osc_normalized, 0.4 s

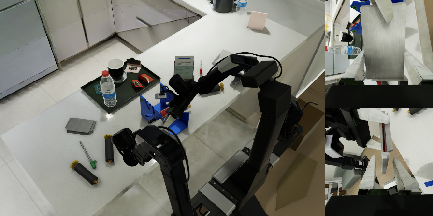R 309 139 166, -8 90 -42, 61 -29 -73, 33. L 324 207 157, 43 -73 -53, -76 2 -65, 73. Camera -235 649 1148, 48 -45 -75, -69 -73 0

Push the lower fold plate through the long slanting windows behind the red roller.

[0.001, 0.007, -0.002, 0.000, 0.002, 0.003, 0.40, 0.000, 0.000, 0.000, 0.000, 0.000, 0.000, -0.20]
